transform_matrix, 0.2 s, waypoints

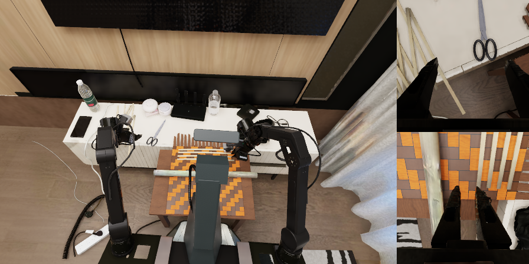R 358 -126 123, -2 38 -93, 100 4 0, 14. L 446 386 138, 68 -28 -68, -39 -92 -1, 80. Camera -147 26 1049, 56 3 -83, 6 -100 1
right matrix: -0.033 0.999 -0.015 0.358 0.925 0.036 0.377 -0.126 0.378 -0.002 -0.926 0.123; gripper: 0.014
left matrix: 0.626 -0.387 0.677 0.446 -0.268 -0.922 -0.280 0.386 0.732 -0.006 -0.681 0.138; gripper: 0.080

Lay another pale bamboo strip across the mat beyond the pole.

left matrix: 0.617 -0.169 0.769 0.457 -0.112 -0.986 -0.126 0.438 0.779 -0.008 -0.627 0.138
